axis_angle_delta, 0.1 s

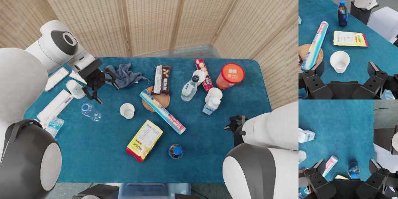R 328 -244 305, 0 1 -100, -100 1 0, 85. L 493 211 196, -46 -58 -67, -81 58 5, 85. Camera 244 13 849, 36 3 -93, 11 -99 1

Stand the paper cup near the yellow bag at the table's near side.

left position: 1.9 -0.9 -3.9; rotation: -0.85 0.25 -0.46 7.5
